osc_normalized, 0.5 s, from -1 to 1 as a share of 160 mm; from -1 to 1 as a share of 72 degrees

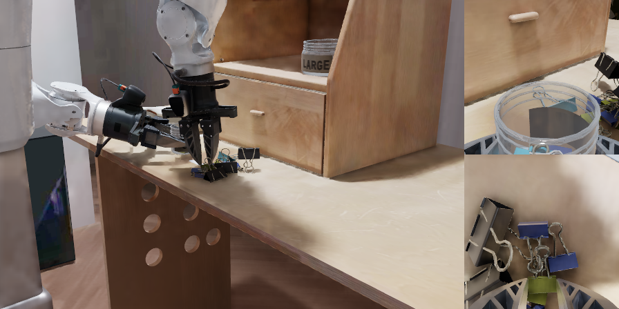R 364 -26 17, 6 -11 -99, -46 88 -12, 18. L 381 73 35, 69 -68 -26, -70 -71 0, 50. Camera -197 -792 323, 61 74 -29, 77 -64 -1

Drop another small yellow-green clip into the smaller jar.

[0.038, 0.251, 0.465, 0.032, 0.025, 0.079, 0.71, 0.000, 0.000, 0.000, 0.000, 0.000, 0.000, 0.80]
